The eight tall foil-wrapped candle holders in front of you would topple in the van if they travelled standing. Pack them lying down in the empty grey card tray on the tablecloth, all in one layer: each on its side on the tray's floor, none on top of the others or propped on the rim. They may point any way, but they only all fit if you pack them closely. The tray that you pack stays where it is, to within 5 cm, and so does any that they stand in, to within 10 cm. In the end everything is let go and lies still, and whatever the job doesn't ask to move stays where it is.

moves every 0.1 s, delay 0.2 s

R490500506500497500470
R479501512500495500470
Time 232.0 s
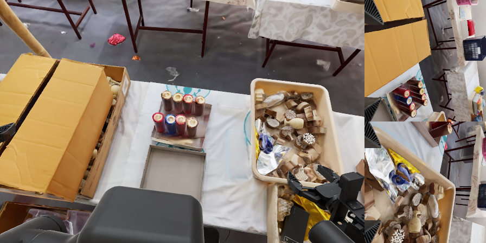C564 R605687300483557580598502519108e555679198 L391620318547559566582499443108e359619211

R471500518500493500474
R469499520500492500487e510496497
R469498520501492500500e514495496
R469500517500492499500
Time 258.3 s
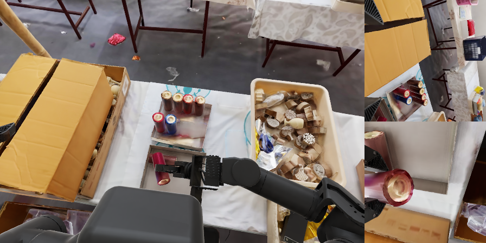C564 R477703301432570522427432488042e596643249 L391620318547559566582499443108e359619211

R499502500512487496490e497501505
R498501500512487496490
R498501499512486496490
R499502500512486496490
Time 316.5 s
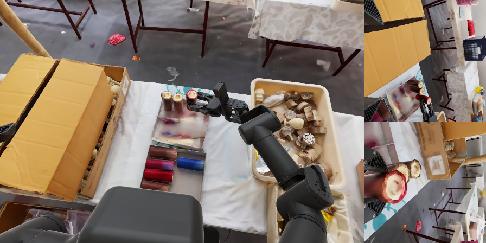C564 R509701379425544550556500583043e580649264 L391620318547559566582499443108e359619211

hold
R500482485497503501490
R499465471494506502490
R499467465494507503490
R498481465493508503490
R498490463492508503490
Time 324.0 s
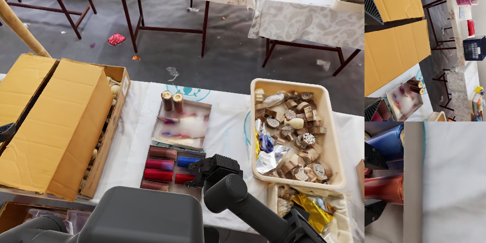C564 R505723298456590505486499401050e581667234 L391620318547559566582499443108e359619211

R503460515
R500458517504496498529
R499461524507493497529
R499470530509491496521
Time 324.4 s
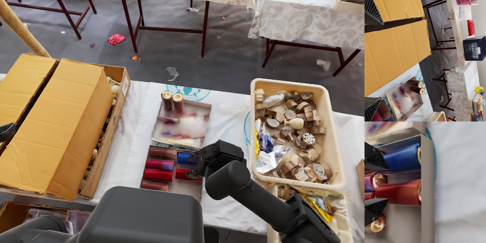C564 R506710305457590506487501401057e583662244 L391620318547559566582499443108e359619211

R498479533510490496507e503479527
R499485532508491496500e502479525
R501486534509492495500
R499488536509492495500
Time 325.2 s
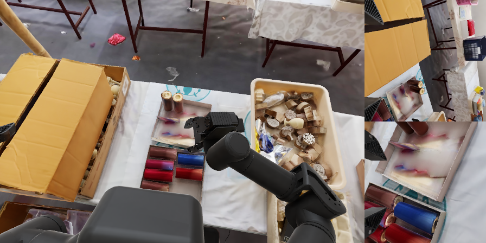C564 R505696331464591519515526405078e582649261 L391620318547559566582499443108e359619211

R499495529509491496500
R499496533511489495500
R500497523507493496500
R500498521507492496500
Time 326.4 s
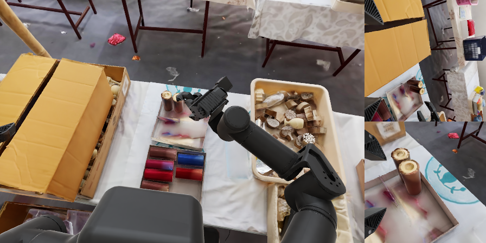C564 R503693363467583545564555446078e580640270 L391620318547559566582499443108e359619211

R501502510512487494500
R502502508512487494500
R503503508512488493500
R502503506512487494500
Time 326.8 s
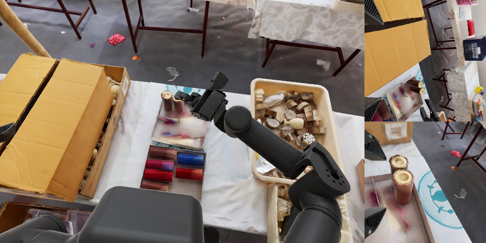C564 R503693368465576554577556471078e582637270 L391620318547559566582499443108e359619211

R501502505511487494500
R504503505512488493500
R501502505512487494500e504501496
R501503502511487494500e504502495
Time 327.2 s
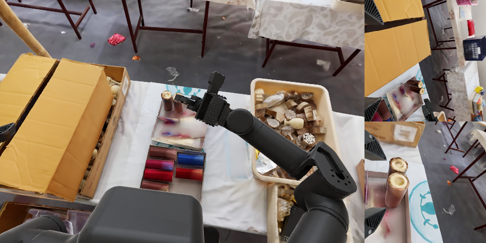C564 R503693371460569561585552497078e584635269 L391620318547559566582499443108e359619211

R501502503512488494500
R502503503512488494500
R500504501511487494500
R501503502512487494500
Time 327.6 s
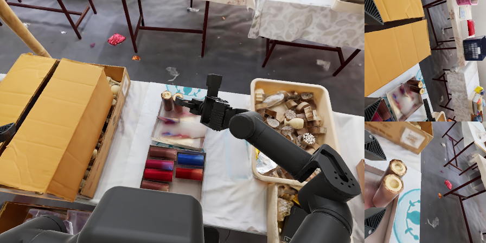C564 R503693372453561564587542523078e586635268 L391620318547559566582499443108e359619211

R502503503512488493500
R502504503511488493500
R501503503512487494500
R503504503512488494500
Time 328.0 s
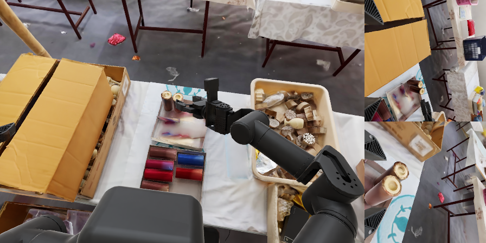C564 R502694373446554564584528547078e587634267 L391620318547559566582499443108e359619211

R503505502512488494500
R502504501512488494500
R502505501512488494500
R502505501509491495500e498508498
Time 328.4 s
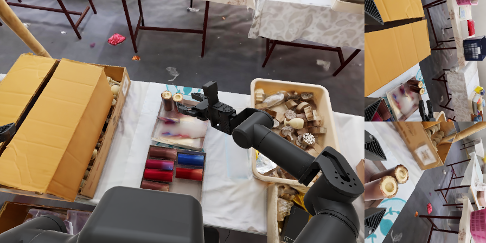C564 R502694374437546563574510566078e588635266 L391620318547559566582499443108e359619211

R502505500505494497500e498508498
R499503500502497499500
hold
hold
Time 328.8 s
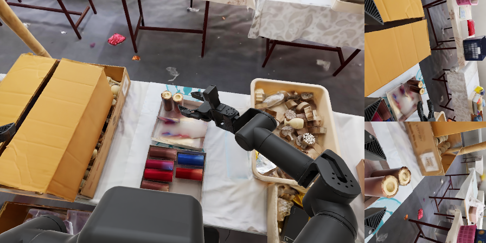C564 R503695375433544560567499574078e587636266 L391620318547559566582499443108e359619211

hold
hold
R497507504
R494514508
R488523510
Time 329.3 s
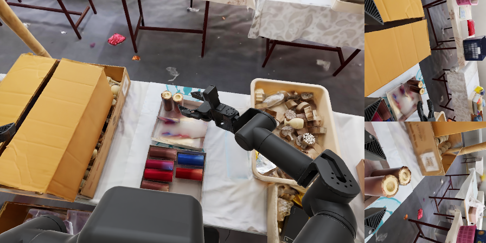C564 R502696376434544561567499574078e585638267 L391620318547559566582499443108e359619211

R486528511
R485530509
R486528509
R489523507
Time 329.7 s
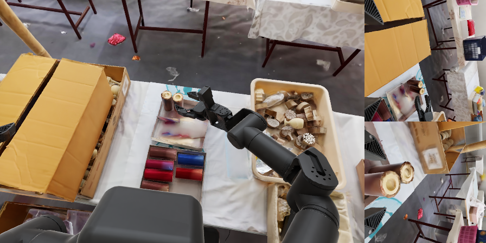C564 R497705381434543561567499574078e578642270 L391620318547559566582499443108e359619211

R492518505
R496511503499500500460
R498507500499500500460
R499503500500500500460e497506498
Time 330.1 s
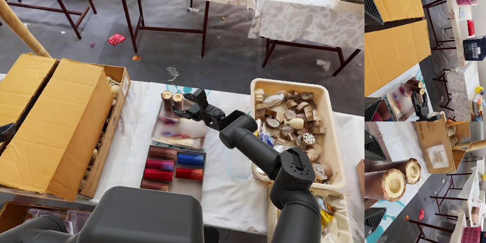C564 R494712383434544561567500574070e571646273 L391620318547559566582499443108e359619211

R499502499500500500475e499505497
R501498499500500501483
R503495498500500500484
R506489498500500500484
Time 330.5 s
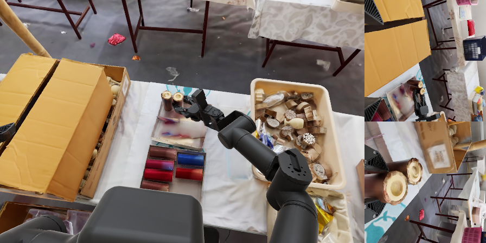C564 R494712383433544561567499574044e570647272 L391620318547559566582499443108e359619211

R508484500
R506472499
R502464495
R499472498
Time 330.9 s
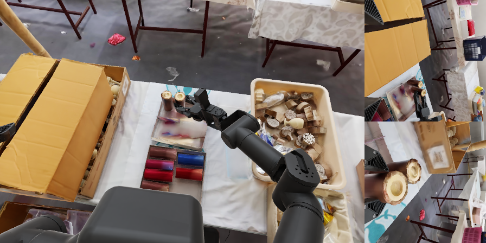C564 R497708381434545560567500574044e574645271 L391620318547559566582499443108e359619211

R500487501
R500498500
hold
R500498500
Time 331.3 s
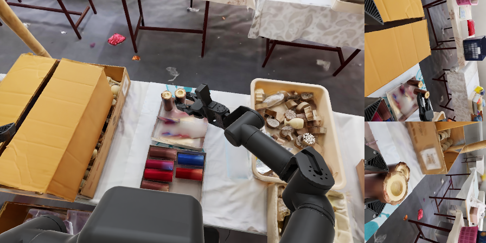C564 R496701381433544561567499574044e580641270 L391620318547559566582499443108e359619211

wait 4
R501483484497503501490
R503467468494506503490
R502468464494507504490
R503480466493507504490
R501489464492507504490
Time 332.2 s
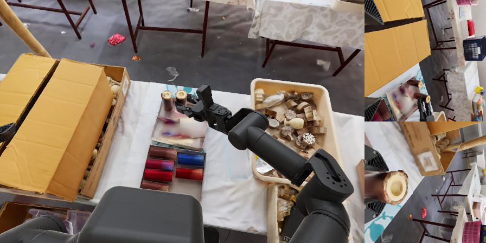C564 R498692371438546563573507568044e587638265 L391620318547559566582499443108e359619211

R502493477495505502490e510504484
R500496475495504503490e509507483
R503497469493507504490
R503499463492508504490
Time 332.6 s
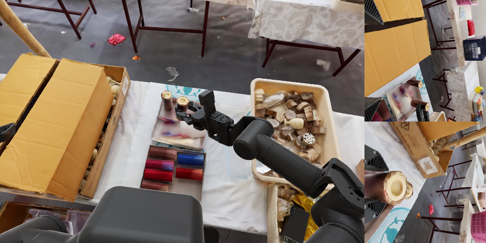C564 R499689360441549564579516559044e594637258 L391620318547559566582499443108e359619211

R501499477495505503490
R501500476495504503490
R504500469493507503490
R503502462492508504490
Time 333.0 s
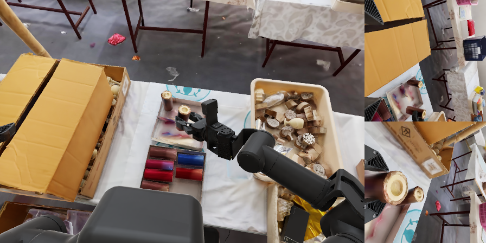C564 R500688349445553565583525550044e598638251 L391620318547559566582499443108e359619211

R500502476495505503490e504506485
R501504476494505503490e503507484
R503504470492507504490
R502506463492508504490
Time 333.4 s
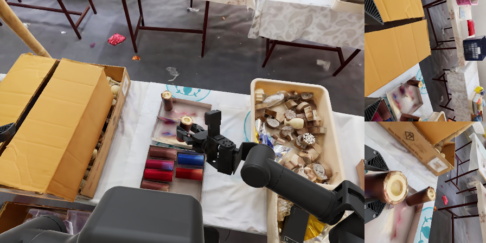C564 R502689337450557565586533538044e601638244 L391620318547559566582499443108e359619211

R501504477495505502490
R500505475494504503490
R503507469492508504490
R502509465491508504490
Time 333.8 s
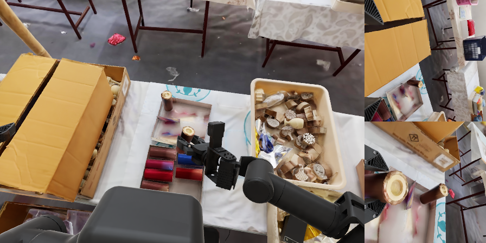C564 R503690326453560565588540526044e603639237 L391620318547559566582499443108e359619211

R501510464490508505490
R502510464489510505490
R501510471492508504490e500507483
R499510471491508505490e499509483
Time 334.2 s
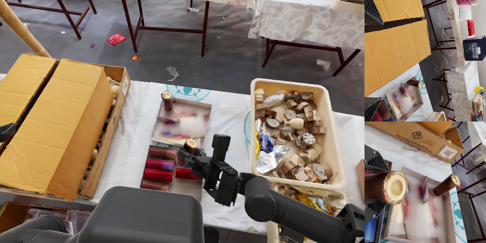C564 R505693313459566563587548507044e604640230 L391620318547559566582499443108e359619211

R502511468488512506490
R501511467487513506490
R500512469486512506490
R499511474486512507490
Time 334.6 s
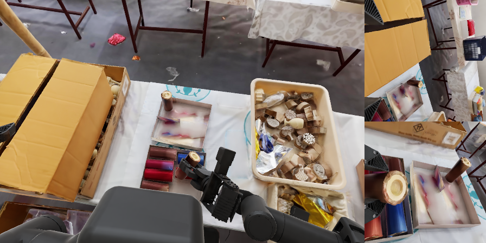C564 R506696301464572559583554485044e604642224 L391620318547559566582499443108e359619211

R499509477487512507490
R498509480487512507490
R498508483487513507490
R498506487488513506490
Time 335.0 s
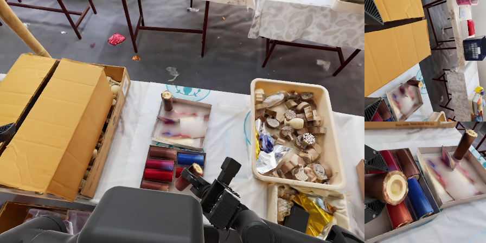C564 R507701292467580550573555460044e602646221 L391620318547559566582499443108e359619211

R497505489488512506490
R497504491488513507490e488518495
R498503493488513507490e487518495
R498503494487513507490
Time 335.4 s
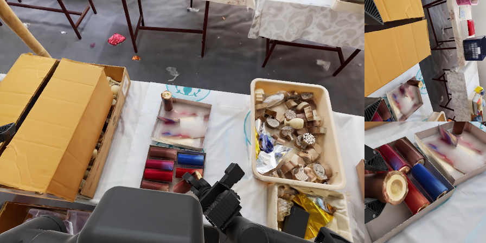C564 R507703288469586541558551437044e599651221 L391620318547559566582499443108e359619211

R498503496488513507490
R498502497489513506490
R499503496488513506490
R498503497488513507490
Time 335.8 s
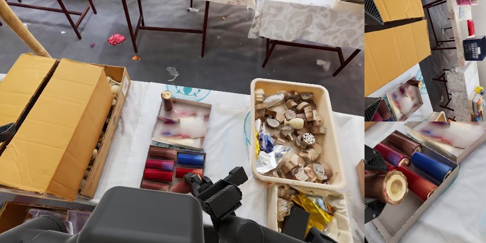C564 R507704285468590531539542418044e594658221 L391620318547559566582499443108e359619211

R500504498488514506490
R499503499488514506490e492507512
R498503498488513506490e495504514
R500502500488513505490
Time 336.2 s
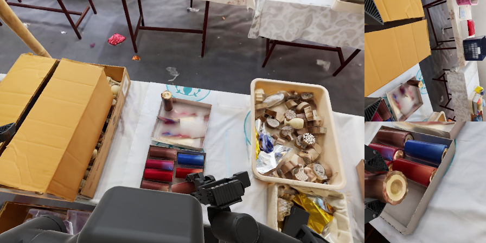C564 R507706283465591520517527405044e589662223 L391620318547559566582499443108e359619211

R499503500488513506490
R499502502489513506490
R500503500488514506490e497501510
R499503501491511505490e501497511
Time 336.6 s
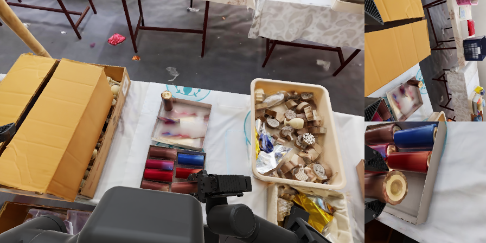C564 R507707282460591510498510401044e587664227 L391620318547559566582499443108e359619211

R502501505495507502490
R502501503498503501490
hold
hold
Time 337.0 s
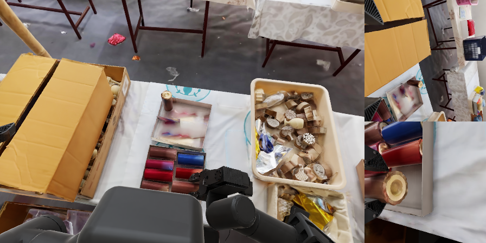C564 R507708283457590506486500401044e586664229 L391620318547559566582499443108e359619211

hold
hold
R499507500
R499513500
R499520498
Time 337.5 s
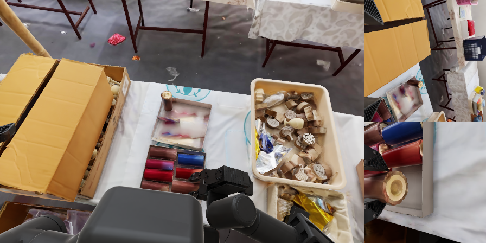C564 R507709283457590507486501401044e586665228 L391620318547559566582499443108e359619211

R499525499e501501489
R500528498e501500489
R503527498
R503522497
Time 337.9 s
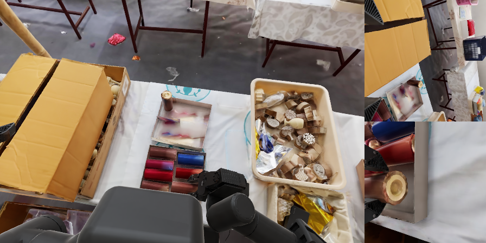C564 R506718283456590507486501401044e585666224 L391620318547559566582499443108e359619211

R503516498
R503510499
R502507499
R501504500499501500514
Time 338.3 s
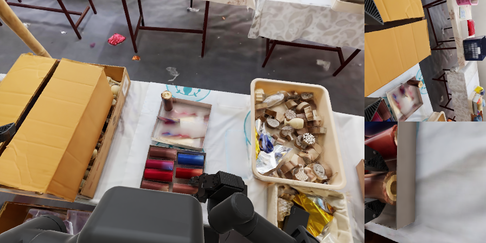C564 R507725282456590506486500401044e585666220 L391620318547559566582499443108e359619211

R501502500499501500507
R495500501
R491500501
R487499501
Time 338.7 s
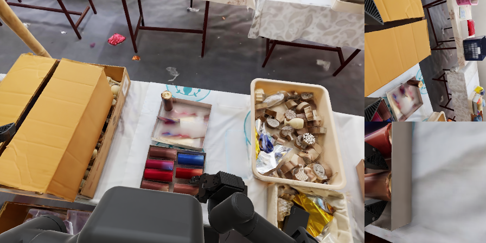C564 R507726283457590506485499401050e584667221 L391620318547559566582499443108e359619211

R486499502
R492496507508499499500
R498494511516499498500
R501493512517499498500
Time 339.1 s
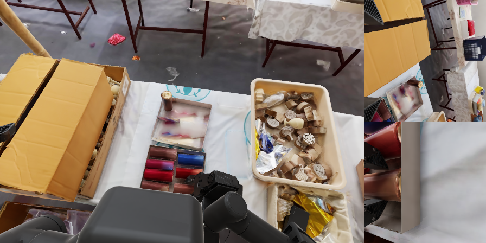C564 R503725285457590511485505401050e583668222 L391620318547559566582499443108e359619211

R502492515517499497500
R503492517516500497500
R501494513513500498500
R501498509507499499500
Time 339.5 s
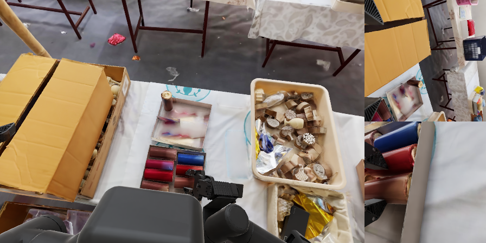C564 R504721293461585534486532406050e584667218 L391620318547559566582499443108e359619211

R501501507
R502482503492500501500
R502462499484501502500
R494450519495498499528
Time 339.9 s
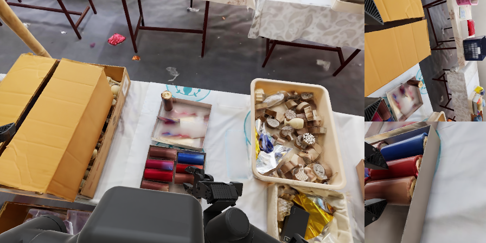C564 R505719294461586532487530405050e585666221 L391620318547559566582499443108e359619211

R491455533505494495528
R489469534507492494521e494488550
R491480536507492493508
R491486535506492492500
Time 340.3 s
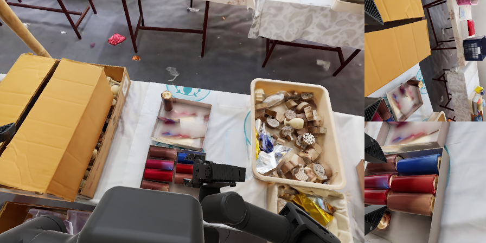C564 R502702303463588529494528404077e583663240 L391620318547559566582499443108e359619211

R495490524505495495500
R494492524505495495500
R492493530505493493500e496479533
R491490536506492493500e495474537
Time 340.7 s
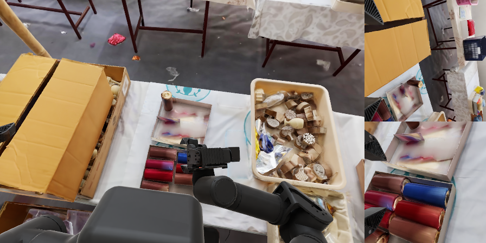C564 R500698314468589532505535406078e580658253 L391620318547559566582499443108e359619211

R496491526505495495500
R495494525504495494500
R492496530505493493500
R491494536506493492500e490478527
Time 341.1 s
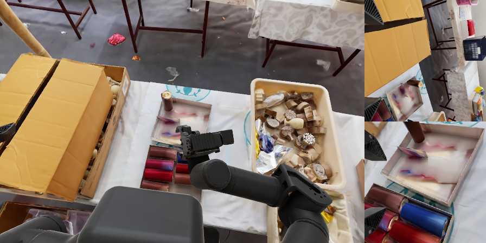C564 R497696325473590534517540410078e578651263 L391620318547559566582499443108e359619211

R495497522503496495500e495480519
R495495524505494494500
R493497530506492492500
R493496530506493493500
